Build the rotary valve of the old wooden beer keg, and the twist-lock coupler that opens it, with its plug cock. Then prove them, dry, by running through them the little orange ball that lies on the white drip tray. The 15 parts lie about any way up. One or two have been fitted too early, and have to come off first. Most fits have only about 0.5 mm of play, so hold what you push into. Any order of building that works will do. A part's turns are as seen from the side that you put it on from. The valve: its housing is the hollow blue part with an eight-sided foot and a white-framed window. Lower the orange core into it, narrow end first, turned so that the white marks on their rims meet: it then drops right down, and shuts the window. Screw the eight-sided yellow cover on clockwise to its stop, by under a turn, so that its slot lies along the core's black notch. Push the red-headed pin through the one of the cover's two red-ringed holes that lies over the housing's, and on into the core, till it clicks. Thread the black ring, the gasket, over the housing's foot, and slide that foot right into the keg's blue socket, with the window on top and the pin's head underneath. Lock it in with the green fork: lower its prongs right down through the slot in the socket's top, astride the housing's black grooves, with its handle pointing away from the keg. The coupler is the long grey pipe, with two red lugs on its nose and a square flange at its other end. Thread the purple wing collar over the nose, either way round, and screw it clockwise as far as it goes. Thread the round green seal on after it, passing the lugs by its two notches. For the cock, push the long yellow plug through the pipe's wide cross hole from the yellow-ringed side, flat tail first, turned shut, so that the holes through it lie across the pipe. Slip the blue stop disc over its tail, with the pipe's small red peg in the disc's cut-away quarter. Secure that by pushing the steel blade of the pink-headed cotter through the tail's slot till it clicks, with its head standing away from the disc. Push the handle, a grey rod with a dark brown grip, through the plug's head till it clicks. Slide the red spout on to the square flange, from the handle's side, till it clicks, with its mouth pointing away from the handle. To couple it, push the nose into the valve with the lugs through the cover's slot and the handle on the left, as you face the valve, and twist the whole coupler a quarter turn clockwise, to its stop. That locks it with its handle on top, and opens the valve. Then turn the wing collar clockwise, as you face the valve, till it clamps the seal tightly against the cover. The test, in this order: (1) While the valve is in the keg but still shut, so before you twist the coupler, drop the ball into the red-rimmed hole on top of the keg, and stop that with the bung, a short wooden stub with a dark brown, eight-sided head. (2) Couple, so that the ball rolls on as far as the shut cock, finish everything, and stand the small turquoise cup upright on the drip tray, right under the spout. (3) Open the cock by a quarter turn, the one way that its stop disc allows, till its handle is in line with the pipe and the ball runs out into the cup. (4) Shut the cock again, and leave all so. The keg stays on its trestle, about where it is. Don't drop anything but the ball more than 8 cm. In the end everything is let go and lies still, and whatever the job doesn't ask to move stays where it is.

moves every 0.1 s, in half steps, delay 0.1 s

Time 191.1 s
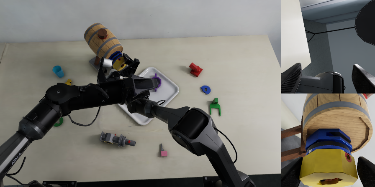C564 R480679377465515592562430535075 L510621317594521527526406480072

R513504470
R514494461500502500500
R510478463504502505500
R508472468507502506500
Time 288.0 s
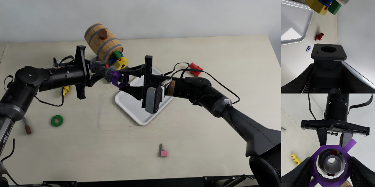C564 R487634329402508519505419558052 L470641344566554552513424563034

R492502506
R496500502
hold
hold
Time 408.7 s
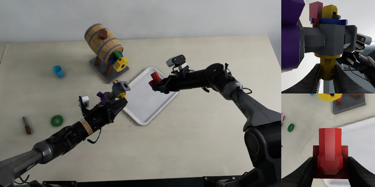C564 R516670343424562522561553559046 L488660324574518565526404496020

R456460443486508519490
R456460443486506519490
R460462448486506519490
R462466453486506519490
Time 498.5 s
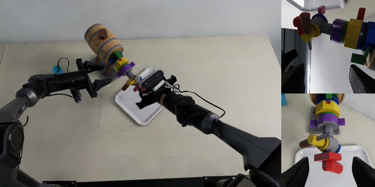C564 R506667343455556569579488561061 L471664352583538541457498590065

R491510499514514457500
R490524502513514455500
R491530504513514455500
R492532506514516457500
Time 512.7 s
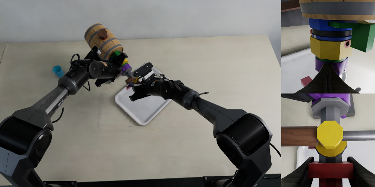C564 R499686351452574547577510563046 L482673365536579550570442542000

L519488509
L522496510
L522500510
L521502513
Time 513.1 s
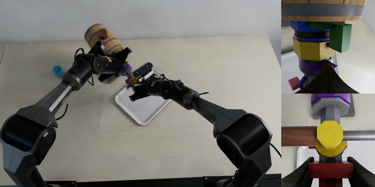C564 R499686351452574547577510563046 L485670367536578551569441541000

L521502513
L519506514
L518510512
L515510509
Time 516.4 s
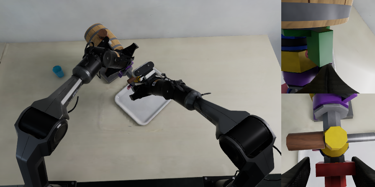C564 R500682350451573548577510563058 L491671373535580549571443543000

R573470484492516501500 L462450466502498504540
R587498506488524503500 L449446468502498506540
R593522519484528503500 L440452467499498509540
R566522511486520504500 L450472476499498507524
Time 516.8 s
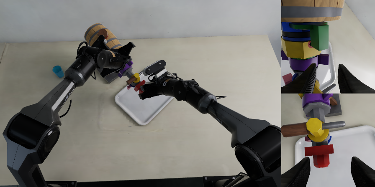C564 R511678349455573551582512556058 L487664369534579551571443542039

R560524507486520504500 L440484482503500512510
R565532505485522505500 L426492486508502514500
R577538506482526503500 L410490489512504519500
R584540503480528504500 L409492500519506518500
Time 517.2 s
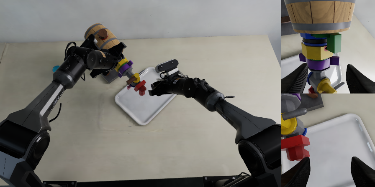C564 R520681351459576551587516547058 L479661366530580552573446541055

R585542500480528504500 L411496506524506520500
R582544497479528507500 L417502510524508520500
R552534495485520505500 L417510514527508521500
R525522493490510502500 L416516517527508523500
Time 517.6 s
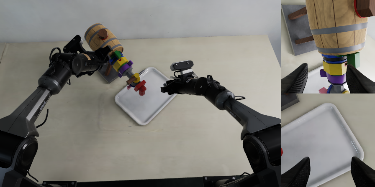C564 R534686353466579551593522529058 L464662368523576560581450532055

R508516492494504501500 L430512515523506518500
R505514491494502501500 L431514512524504520500
R506514493494502501500 L428518514525504522500
R506514493494502501500 L435516511521502519500
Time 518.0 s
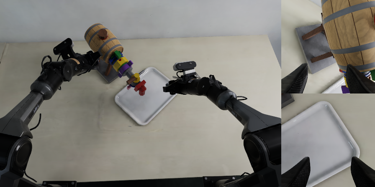C564 R536687353466580550593522528058 L452665371517570569587457522055

R506512493494502501500 L430518510522500521500
R504508494 L426524510521500524500
R501504497 L431524508518498523500
L426530506517498525500
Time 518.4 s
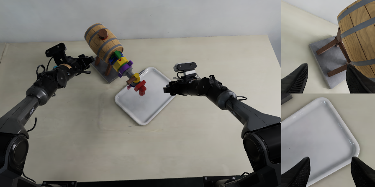C564 R536688352466581548594523526058 L441669373510563577593466516055

L423538503516496526500
L426540499513498525500
L425544498512498523500
L425546498511496526500
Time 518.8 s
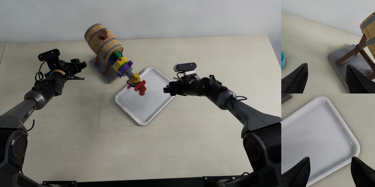C564 R536689352466581548594523526058 L431673374501557582596477515055

L427548497509494526500
L426554495507494525500
L427558492506494524500
L433556492504494520500
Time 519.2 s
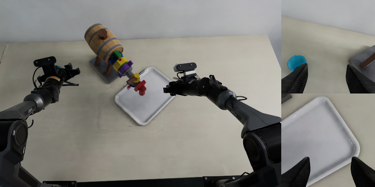C564 R536689352466581548594524526058 L419681374491551586598491516055

L452542490503496516500
L466538493500498511500
L473536494499500507500
L475538493
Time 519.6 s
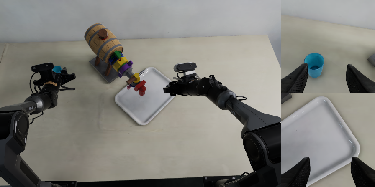C564 R536689352466581548594524526058 L412687374486548586598498518055

L478536494497498503500
L482530493
L483526492
L484522494
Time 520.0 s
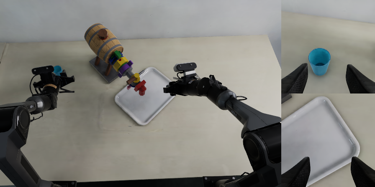C564 R536689352466581548594524526058 L409693374485548586599500517055

L484522494496498502500
L484522494
L485518496
L488510497
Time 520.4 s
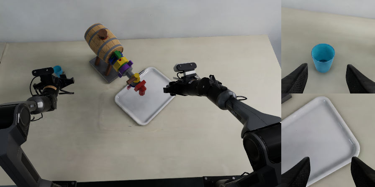C564 R536689352466581548594524526058 L408696374484550585598501517055

L490504498
L492498497
L492498497
L492498497
L493498499
L495500498
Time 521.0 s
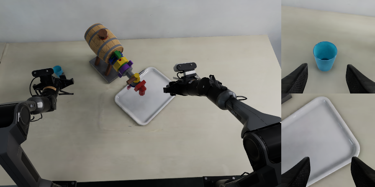C564 R536689352466581548594524526058 L407697374484550585598502518055

hold
hold
hold
hold
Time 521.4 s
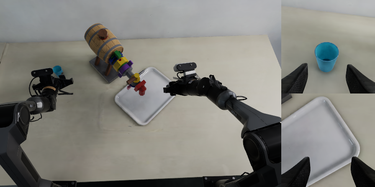C564 R536689352466581548594524526058 L407697374484549585598502518055

hold
L498512516
L496520530500496500500
L492522538
L495516533
L497514528
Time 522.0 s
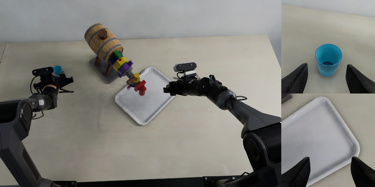C564 R536689352466581548594524526058 L405700377482549585598501520055

L498514525
L499514522
L499514518498498501500
L499512518
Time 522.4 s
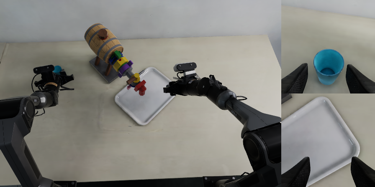C564 R536689352466581548594524526058 L405702381482549586598501520055

L499512518
L502512519
L504510514
L505508507
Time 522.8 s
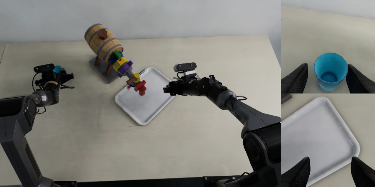C564 R536689352466581548594524526058 L404703383481548585598501522055

L506504504
L506504504496500502467
L504502505496500502467
L506504504498502501482
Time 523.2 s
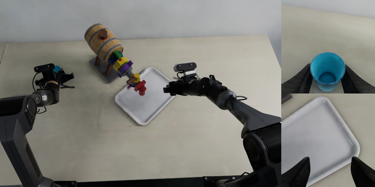C564 R536689352466581548594524526058 L403704384480549585598501522040

L505502502498502501485
L504502500498502501485
L503502501500500500485
hold
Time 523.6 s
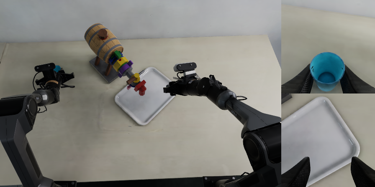C564 R536689352466581548594524526058 L404704384480549585598501522038

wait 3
L499484498
L499464498
L522452490500504500490
L546442485501510502490
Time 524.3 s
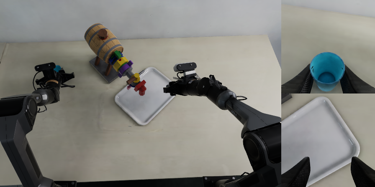C564 R536689352466581548594524526058 L404703384481550584598501521038

L567452473503516501490
L577470467501518502490
L578480464500518500490
L577478462503518501490
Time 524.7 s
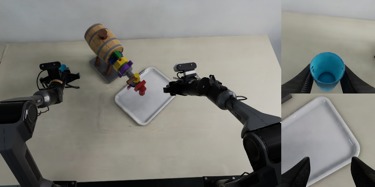C564 R536689352466581548594524526058 L415697380488551585599502513038

L577472462504520500490
L575470461507520501490
L574470459506520499490
L574472455506520499490
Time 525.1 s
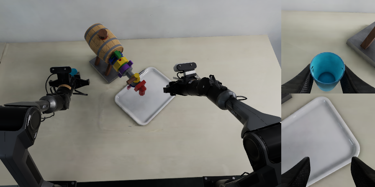C564 R536689352466581548594524526058 L429696374497551586600503501038

L572472454506520499490
L571474452506520499490
L570474450506522499490
L569474448506522499490
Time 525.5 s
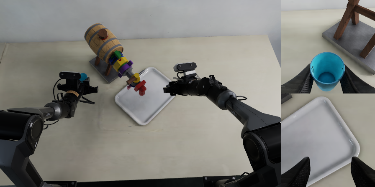C564 R536689352466581548594524526058 L441694366507551586599504490038

L571476448507522497490
L571478448507522497490
L568478447507522497490
L569480448506524498490
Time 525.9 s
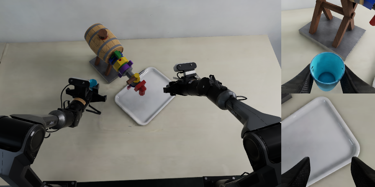C564 R536689352466581548594524526058 L453692357518550585597504477038

L572482449506524498490
L573484451505524496490
L576490454507526495490
L578496460507526495490
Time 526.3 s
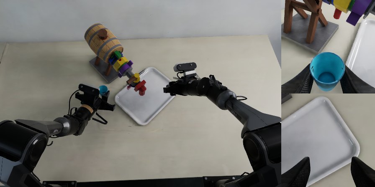C564 R536689352466581548594524526058 L465691349530549582593504463038

L577498462505526496490
L578512469502524495490
L577522471500524496490
L574522479500522496490
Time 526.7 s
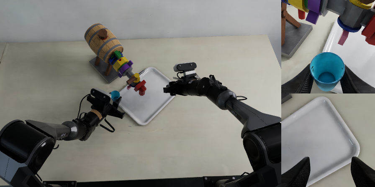C564 R536689352466581548594524526058 L478693343543547577587503450038

L554508490503516497490
L545506494503512497490
L539508494503510497490
L539510494500510496490
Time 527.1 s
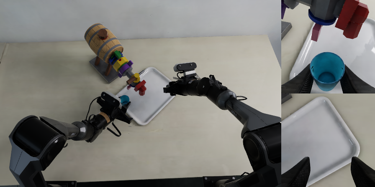C564 R536689352466581548594524526058 L488697341550548572581503442038

L533506496500508496490
L530502498502508495490
L523500499503506497490
L521500498503504497490
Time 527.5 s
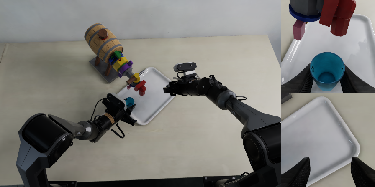C564 R536689352466581548594524526058 L492699340553548569579502438038

L519500498503504497490
L519498498503506497490
L518498501
L513494501
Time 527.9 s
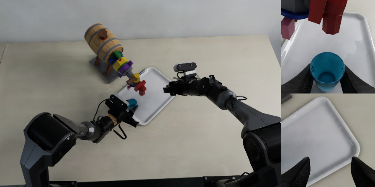C564 R536689352466581548594524526058 L495701339555548568577502437038

L510492502
L503492503
L503492503
L503492503
L502492504
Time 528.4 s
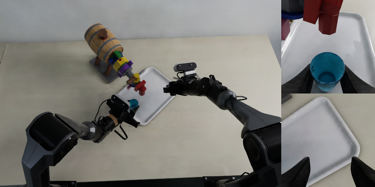C564 R536689352466581548594524526058 L496701339556548568577502436038

L502492504
L501494502
L501496502
hold
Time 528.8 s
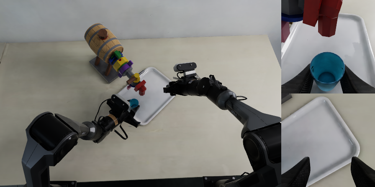C564 R536689352466581548594524526058 L497700339556547568576502436038

hold
L510498513
L519500524
L528504534
L525514533
L521516528495500504490
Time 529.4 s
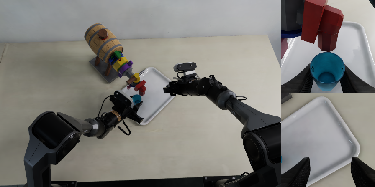C564 R536689352466581548594524526058 L500699344557544569576501436038

L512514519
L512512517
L510514513
L507514512
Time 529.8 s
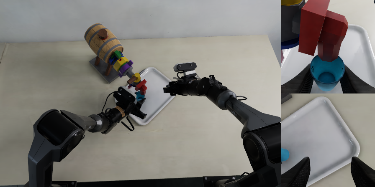C564 R536689352466581548594524526058 L503700348557545569576501435038

L507512510
L507512510
L505512507
L502518504
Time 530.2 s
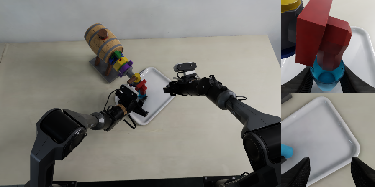C564 R536689352466581548594524526058 L505700350557545569576501435038

L499522498
L497520497
L497512499
L499506498
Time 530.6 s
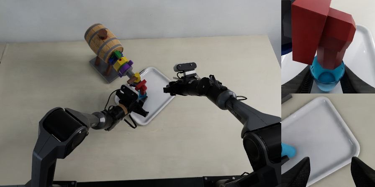C564 R536689352466581548594524526058 L505702350557546568576501435038

L499506498
L497506499
L499506498
L499506498
L499504498
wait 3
L500502500501500502516
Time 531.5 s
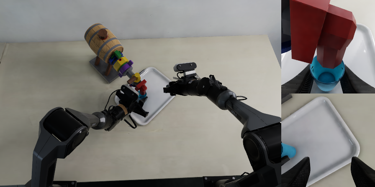C564 R536689352466581548594524526058 L505702350557547568576501435038

L498502501501500502516
L498500501501500502511
hold
hold
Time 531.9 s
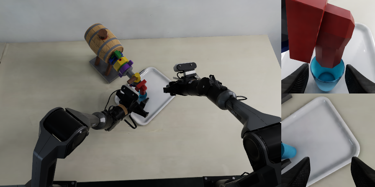C564 R536689352466581548594524526058 L505703350557547568576502435053

hold
L489496490
L480492478499498498500
L473490468
L474484470
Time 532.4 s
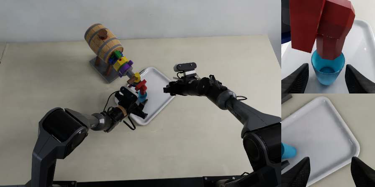C564 R536689352466581548594524526058 L504704348556548567576502435053

L478480475
L482480479
L485482485
L486484487
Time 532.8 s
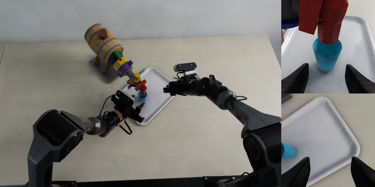C564 R536689352466581548594524526058 L500703343556549567577501436053

L486484487
L487484486
L487486486
L492488491
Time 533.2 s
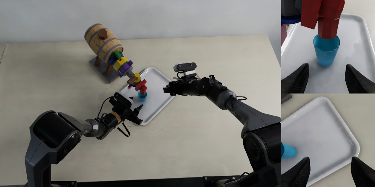C564 R536689352466581548594524526058 L499702341556548567576501436053

L494488496
L495488498
L496488500
L496488500
L497488499
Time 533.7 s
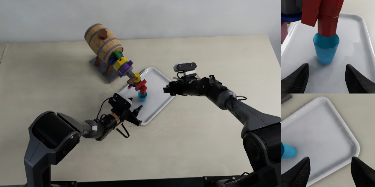C564 R536689352466581548594524526058 L498701340556548567576501435053

L497490499
L497494499
hold
hold
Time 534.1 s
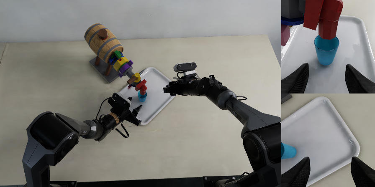C564 R536689352466581548594524526058 L498700340556547568576501436053

hold
hold
R490496491494506507476 L498486496495502504500
R479492483488512514476 L497472493491502510500
R462482477481520521488 L492460486483500521500
